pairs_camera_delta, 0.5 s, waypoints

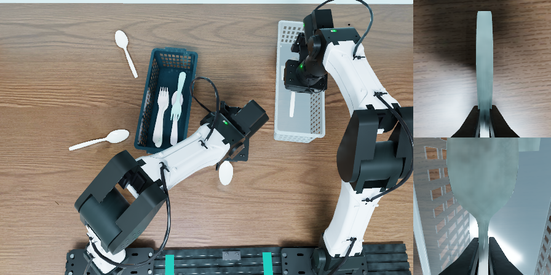R 229 -130 917, -12 23 97, 99 13 9, 8. L 53 30 896, 8 11 99, 99 7 -9, 8. Camera 909, 0 -33 -95

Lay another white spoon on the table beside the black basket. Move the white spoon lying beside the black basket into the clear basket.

R: position x=+0 y=+22 z=+47 rotation rx=-1.0 ry=+0.0 rz=+0.0 grip=-7 | L: position x=-17 y=+14 z=+9 rotation rx=-3.3 ry=-3.9 rz=+0.8 grip=+14
